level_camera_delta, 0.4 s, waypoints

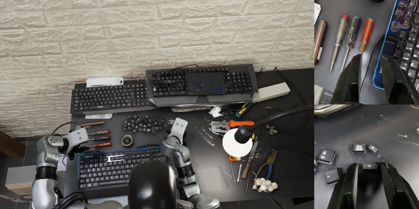R 81 1004 409, 33 68 66, 90 0 -44, 26. L -293 917 320, 48 84 26, 36 8 -93, 22. Camera 1014, -2 88 48, 100 2 0

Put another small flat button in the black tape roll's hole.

R500500501500500500474 L500500500500500500499
